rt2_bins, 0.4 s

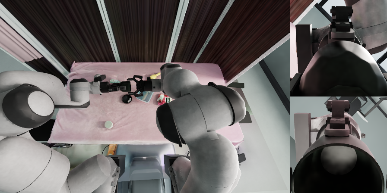R 499 107 212, -6 100 2, -70 -3 -71, 85. L 500 130 214, 5 -100 0, -71 -3 71, 68. Camera 119 -5 877, 42 0 -91, 0 -100 0

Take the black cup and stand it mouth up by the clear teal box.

0 128 128 127 128 128 128 0 128 128 128 128 128 128 168
